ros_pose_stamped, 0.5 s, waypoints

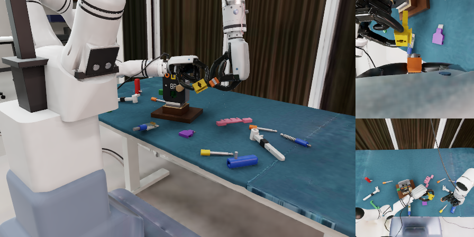R 324 -212 201, 8 77 -64, 10 -64 -76, 17, tips -9 100 116, -25 114 147, -24 69 86, -40 74 73, -55 78 62. L 351 -136 177, -30 -80 -52, 69 -56 47, 39, tips -12 92 124, 3 128 151, 10 72 83, 28 75 80, 45 79 71. Camera -314 -648 377, 70 63 -35, 67 -74 0
right_pose: {position: {x: 0.3235, y: -0.2122, z: 0.2008}, orientation: {x: -0.905, y: -0.028, z: -0.055, w: 0.421}}
right_gripper: {position: 0.0173}
right_thumb: {thumb_x: -0.0090, thumb_y: 0.0997, thumb_z: 0.1163}
right_index: {index_x: -0.0255, index_y: 0.1144, index_z: 0.1466}
right_middle: {middle_x: -0.0239, middle_y: 0.0688, middle_z: 0.0860}
right_ring: {ring_x: -0.0395, ring_y: 0.0744, ring_z: 0.0734}
right_little: {little_x: -0.0553, little_y: 0.0775, little_z: 0.0620}
left_pose: {position: {x: 0.3507, y: -0.1364, z: 0.1774}, orientation: {x: 0.827, y: 0.274, z: -0.306, w: 0.383}}
left_gripper: {position: 0.0387}
left_thumb: {thumb_x: -0.0120, thumb_y: 0.0924, thumb_z: 0.1237}
left_index: {index_x: 0.0028, index_y: 0.1279, index_z: 0.1513}
left_middle: {middle_x: 0.0102, middle_y: 0.0724, middle_z: 0.0832}
left_ring: {ring_x: 0.0284, ring_y: 0.0752, ring_z: 0.0799}
left_little: {little_x: 0.0450, little_y: 0.0795, little_z: 0.0707}

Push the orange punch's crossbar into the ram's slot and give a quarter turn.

right_pose: {position: {x: 0.3093, y: -0.1718, z: 0.1994}, orientation: {x: -0.892, y: -0.021, z: -0.025, w: 0.451}}
right_gripper: {position: 0.0000}
right_thumb: {thumb_x: -0.0090, thumb_y: 0.0996, thumb_z: 0.1164}
right_index: {index_x: -0.0255, index_y: 0.1142, index_z: 0.1465}
left_gripper: {position: 0.0000}
left_thumb: {thumb_x: -0.0119, thumb_y: 0.0918, thumb_z: 0.1246}
left_index: {index_x: 0.0029, index_y: 0.1274, index_z: 0.1513}
